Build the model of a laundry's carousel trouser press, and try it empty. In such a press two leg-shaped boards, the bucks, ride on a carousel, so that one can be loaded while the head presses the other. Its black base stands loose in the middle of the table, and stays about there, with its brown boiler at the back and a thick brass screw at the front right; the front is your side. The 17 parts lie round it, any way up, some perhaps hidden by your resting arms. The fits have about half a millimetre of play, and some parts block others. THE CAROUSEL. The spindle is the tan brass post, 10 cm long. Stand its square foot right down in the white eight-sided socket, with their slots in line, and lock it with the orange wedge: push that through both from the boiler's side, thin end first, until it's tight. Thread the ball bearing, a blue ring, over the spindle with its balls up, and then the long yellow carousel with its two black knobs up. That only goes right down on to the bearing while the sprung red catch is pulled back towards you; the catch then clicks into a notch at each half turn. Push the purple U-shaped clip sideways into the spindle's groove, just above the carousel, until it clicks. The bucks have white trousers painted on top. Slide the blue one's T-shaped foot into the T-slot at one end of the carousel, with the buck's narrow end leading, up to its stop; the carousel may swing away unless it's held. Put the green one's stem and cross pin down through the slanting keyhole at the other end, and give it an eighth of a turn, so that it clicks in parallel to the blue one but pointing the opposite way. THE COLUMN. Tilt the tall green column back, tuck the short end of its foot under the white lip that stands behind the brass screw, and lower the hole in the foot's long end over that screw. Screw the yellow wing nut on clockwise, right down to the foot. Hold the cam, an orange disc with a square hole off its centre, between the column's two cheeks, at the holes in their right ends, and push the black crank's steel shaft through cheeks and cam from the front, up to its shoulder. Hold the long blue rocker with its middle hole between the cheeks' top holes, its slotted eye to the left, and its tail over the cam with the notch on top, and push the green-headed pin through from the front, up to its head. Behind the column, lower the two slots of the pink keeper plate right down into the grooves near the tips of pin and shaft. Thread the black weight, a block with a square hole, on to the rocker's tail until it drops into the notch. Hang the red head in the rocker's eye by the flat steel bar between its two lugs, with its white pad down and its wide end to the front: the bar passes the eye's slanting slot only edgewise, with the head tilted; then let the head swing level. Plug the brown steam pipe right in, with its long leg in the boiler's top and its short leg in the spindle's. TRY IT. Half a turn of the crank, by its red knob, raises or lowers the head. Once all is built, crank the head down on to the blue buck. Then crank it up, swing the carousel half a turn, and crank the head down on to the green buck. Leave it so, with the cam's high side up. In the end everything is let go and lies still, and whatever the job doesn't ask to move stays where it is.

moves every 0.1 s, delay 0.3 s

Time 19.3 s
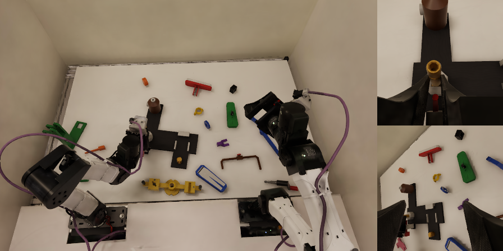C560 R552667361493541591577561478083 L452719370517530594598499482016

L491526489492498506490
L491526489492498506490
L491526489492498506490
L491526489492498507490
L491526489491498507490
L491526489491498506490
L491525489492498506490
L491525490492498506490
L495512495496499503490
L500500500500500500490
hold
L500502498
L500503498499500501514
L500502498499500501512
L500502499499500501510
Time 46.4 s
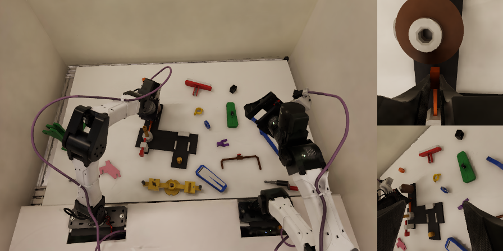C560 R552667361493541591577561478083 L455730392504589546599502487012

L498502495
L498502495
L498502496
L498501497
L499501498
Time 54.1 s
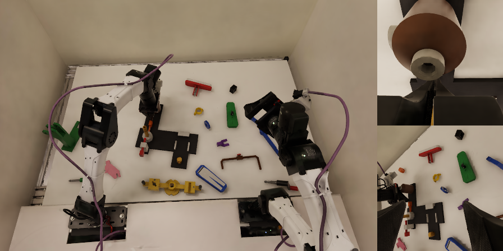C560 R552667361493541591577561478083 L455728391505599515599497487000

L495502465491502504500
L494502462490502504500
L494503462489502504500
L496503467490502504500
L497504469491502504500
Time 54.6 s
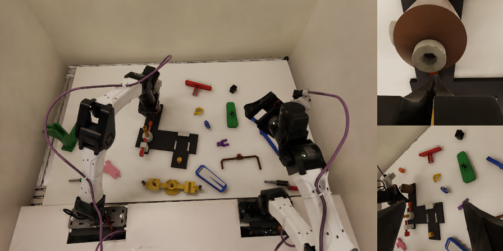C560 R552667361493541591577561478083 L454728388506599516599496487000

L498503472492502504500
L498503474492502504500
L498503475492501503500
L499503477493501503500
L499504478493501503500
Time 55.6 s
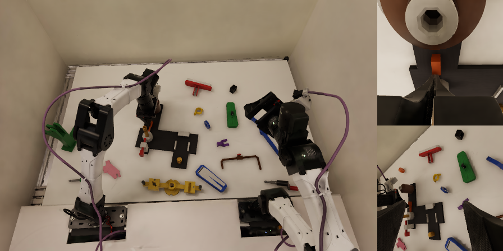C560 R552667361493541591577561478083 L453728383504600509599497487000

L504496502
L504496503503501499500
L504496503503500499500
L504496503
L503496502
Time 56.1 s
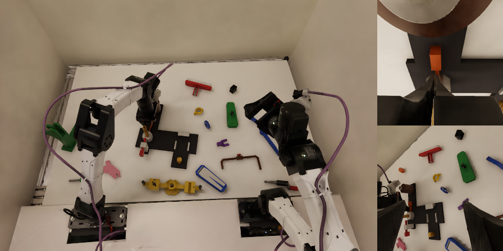C560 R552667361493541591577561478083 L452730379501600504599499486000

L502497503
L500497504
L500497504
L500497504
L500497504
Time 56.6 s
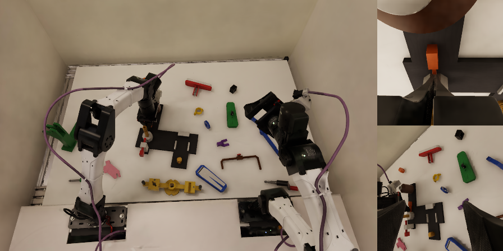C560 R552667361493541591577561478083 L453729378501600504599499486000

L500497504
L499497502
L499497501
L500498501
hold
hold
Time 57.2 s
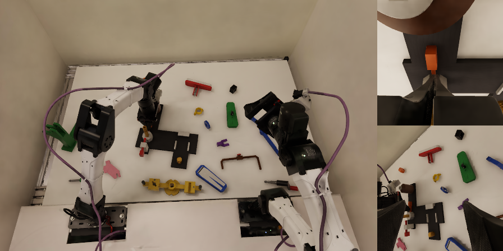C560 R552667361493541591577561478083 L454729379502600505599499486000

hold
L499500500500500500514
L499500501500500500512
L499493500500500500511
L498486500
L498473500
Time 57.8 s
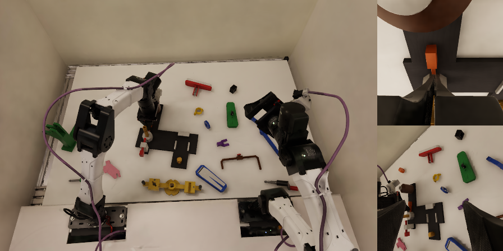C560 R552667361493541591577561478083 L454729379502600506599498486012

L499459500
L499455501
L498458499
L497470495
L496480493497500501500
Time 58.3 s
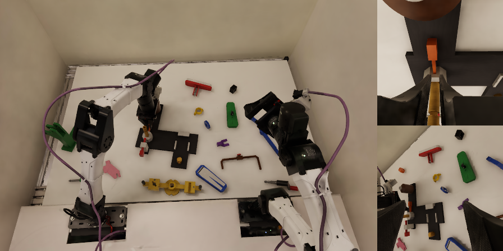C560 R552667361493541591577561478083 L454721380503600507599498486012

L496489493497500501500
L497492496
L498494498
L498494500
L499495501
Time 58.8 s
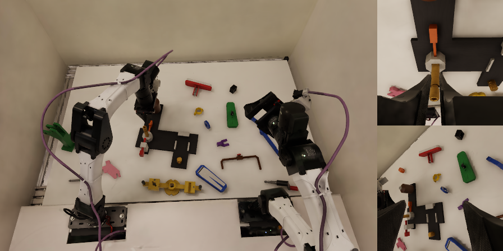C560 R552667361493541591577561478083 L454714379503600506599498486012

L499495501
L499495501
L499496501
L499498501
hold
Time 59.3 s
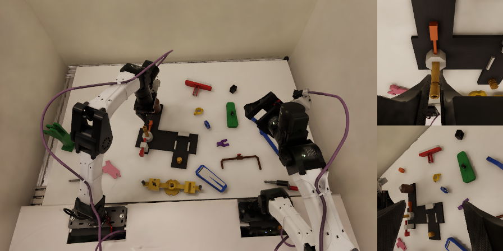C560 R552667361493541591577561478083 L454713378503600506599498486012

hold
hold
R495508503494501504473
R489517506489502508473
R478532511478502514481
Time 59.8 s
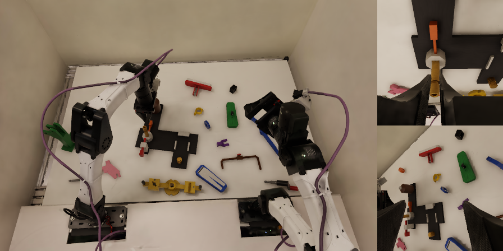C560 R552667361493541591577561478083 L454712379503600506599498486012

R469542513471502518500
R463547516465502520500
R460549517463502520500
R461548517461503520500
R461548516460504520500
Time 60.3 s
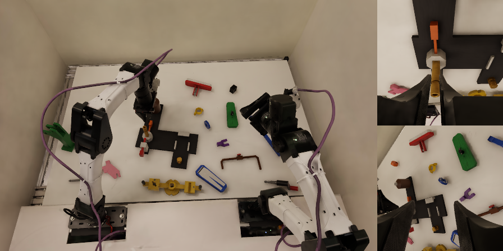C560 R546681366489563577569561461056 L453712379503600506599498486012

R463545516461504519500
R463543517462504518500
R467542521466505515500
R471540524470505513500
R476534519477504510500
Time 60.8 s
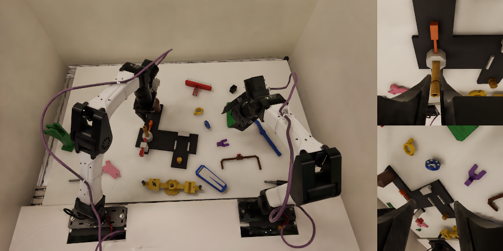C560 R532705376476590537557544430056 L453712379503600506599498486012

R479529513482503508500
R484520502487501505500
R489513497490501503500
R492504494493501502500
R494499494494501502500
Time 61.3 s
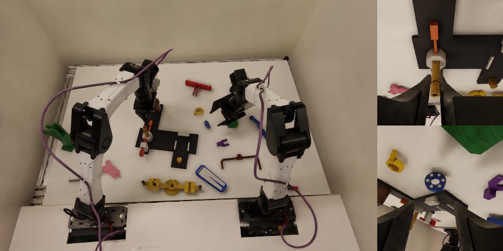C560 R524722386469594513551528419056 L453712379503600506599498486012

R494497494495501502500
R495497494495501502500
R496498493495501502500
R496499493495500501500
R496499494495500501500
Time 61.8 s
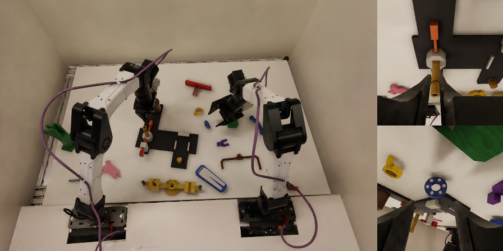C560 R523723386468594511550527418056 L453712379503600506599498486012

R497499495497500501500
R499500496
R500500497
R501501498
hold
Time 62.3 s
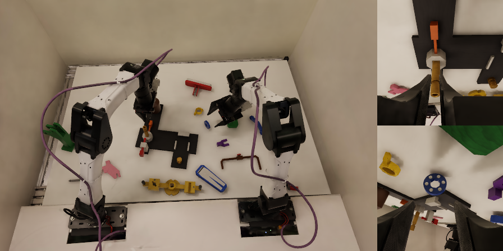C560 R522723385467594508549525417056 L453712379503600506599498486012

hold
hold
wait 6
R500498502
R500498502
R500498502
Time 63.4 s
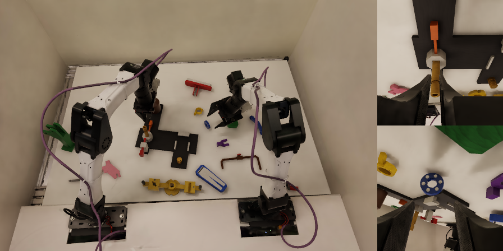C560 R522723384467594507549523416056 L453712379503600506599498486012

R500498502
R500498501
R500498501
R501500497496500497500
R502502493491501495500
R502504487483502491500
R502507483477502487500
R496513492477502487500
R493516499479501487500
R490520508486501490500
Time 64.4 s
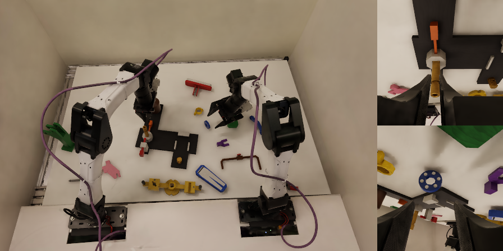C560 R522722383470595501549516415056 L453712379503600506599498486012

R488522513491501493500
R493523502493501494500
R497523495493500495500
R500519490493500495500
R501518490494500496500
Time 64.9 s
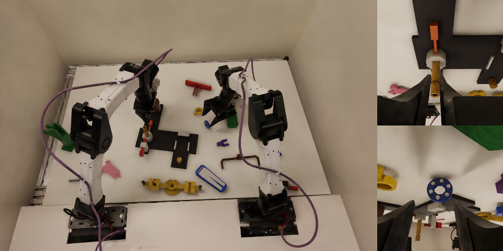C560 R517728388477597488550501414056 L453712379503600506599498486012

R502517490494500496500
R502517490494500496500
R503516491494501496500
R503516492494501496500
R503516492494500496500
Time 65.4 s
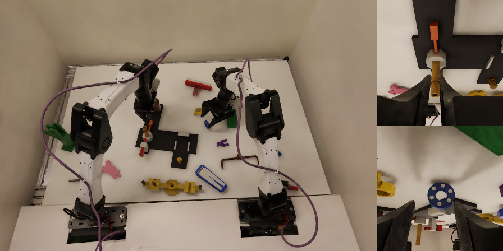C560 R516729387478597487551500414056 L453712379503600506599498486012

R503515492494500496500
R502513492495500496500
R502507494497500497500
R501500496
R501498497
R501498498
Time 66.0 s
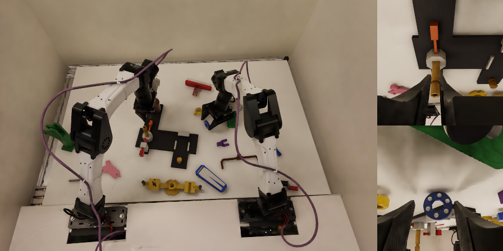C560 R517734385481597483550495414056 L453712379503600506599498486012

R501498499
R500498499
hold
hold
R500498501
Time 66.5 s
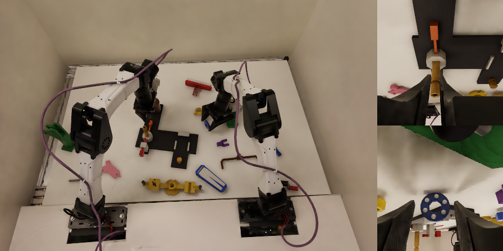C560 R517734385482597482550493414056 L453712379503600506599498486012

R500497501
R500498501
R500498501
R500497502
R499497502
R499497502
R499497502
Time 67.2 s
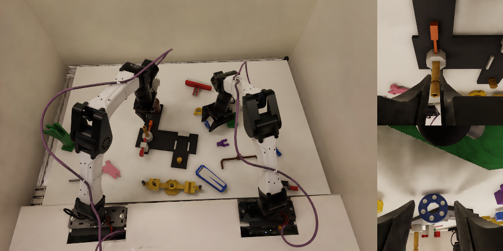C560 R517734384483597481550492414056 L453712379503600506599498486012

R499497502
R499497502
R499497502501500501470
R499497502501500501470
R499497502501500501478
R499497502501500501487
R500498502501500501487
R500498502501500501487
R500499502
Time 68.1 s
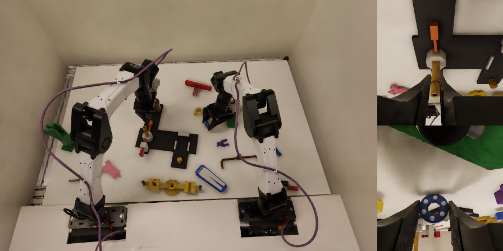C560 R517734384483597481550492414040 L453712379503600506599498486012

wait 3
R500489497498499500490 L493492496498501501500
R500479493497497501490 L485484492497502501500
R492464495502488507490 L473471490498503501500
R484452499507479514490 L464460490500504500500
R476456499511471519490 L457458492503503499500
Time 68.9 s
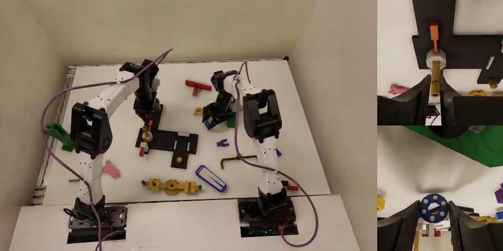C560 R517733384483597481550492414040 L453712378502600505599498485012

R471466495512465521490 L455462493504502498500
R468479489512462522490 L458479487502500499500
R465486487513460522490 L462496480498500500500
R465486490515460523490 L473508478494500501500
R464486495518460524490 L483511484495500500500
